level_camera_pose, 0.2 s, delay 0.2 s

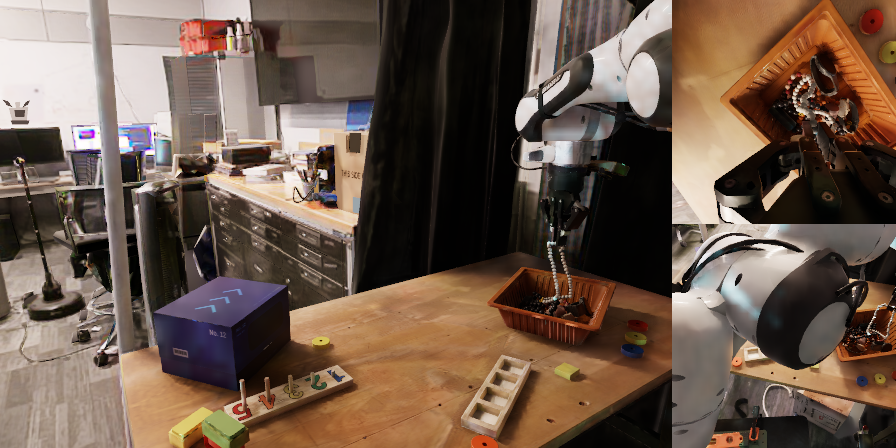R 490 292 948, -1 100 -1, 19 -1 -98, 7. Camera 466, -1 25 97, 100 3 0
R623573487499600499519499402007

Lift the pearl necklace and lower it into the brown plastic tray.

R614589478501600500519500402000
